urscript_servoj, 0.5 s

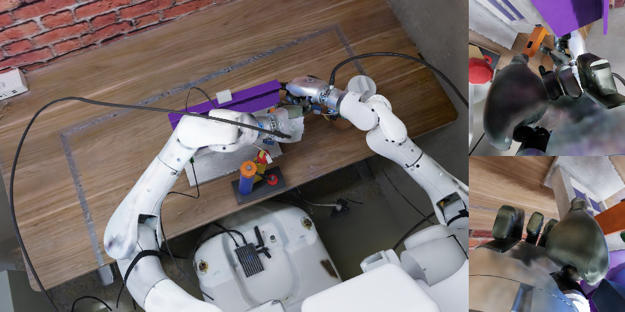R joints -59 -47 -4 -125 -19 -20 36, 524 -167 181, 7 70 -71, -100 7 -2, 60, tips 37 -127 244, 38 -199 244, 32 -140 150, 53 -143 142, 67 -149 120. L joints -4 29 55 -104 47 -57 -35, 435 -120 265, 33 -11 -94, -13 -99 7, 31, tips -8 145 238, -7 187 236, 4 149 142, 22 153 132, 41 163 118. Camera 101 162 1357, 28 -12 -95, -39 -92 0
servoj([-1.0258, -0.8228, -0.0716, -2.1903, -0.3398, -0.3545, 0.6355]) # right
rq_move(95) # right
set_thumb([0.037, -0.127, 0.244]) # right
set_index([0.038, -0.199, 0.244]) # right
set_middle([0.032, -0.140, 0.150]) # right
set_ring([0.053, -0.143, 0.142]) # right
set_little([0.067, -0.149, 0.120]) # right
servoj([-0.0668, 0.4986, 0.9611, -1.8184, 0.8193, -0.9948, -0.6106]) # left
rq_move(172) # left
set_thumb([-0.008, 0.145, 0.238]) # left
set_index([-0.007, 0.187, 0.236]) # left
set_middle([0.004, 0.149, 0.142]) # left
set_ring([0.022, 0.153, 0.132]) # left
set_little([0.041, 0.163, 0.118]) # left

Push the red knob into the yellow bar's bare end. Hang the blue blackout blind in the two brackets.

servoj([-1.3180, -0.8440, 0.0894, -2.2836, -0.5251, -0.1999, 0.3599]) # right
rq_move(88) # right
set_index([0.039, -0.199, 0.244]) # right
servoj([0.1517, 0.7316, 0.7626, -2.0316, 0.6342, -0.7716, -0.5832]) # left
rq_move(164) # left
